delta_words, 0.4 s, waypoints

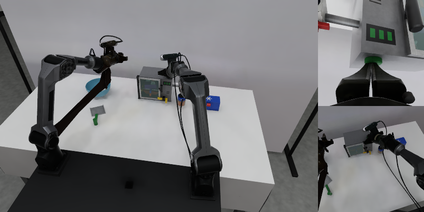R 55 704 1096, -12 65 75, -99 0 -16, 0. L -222 619 1153, 20 30 93, -98 5 20, 33. Camera 888, 0 65 76, 100 0 0

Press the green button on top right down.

R left 2 down 8 near 2 tipnear 1 L open 1
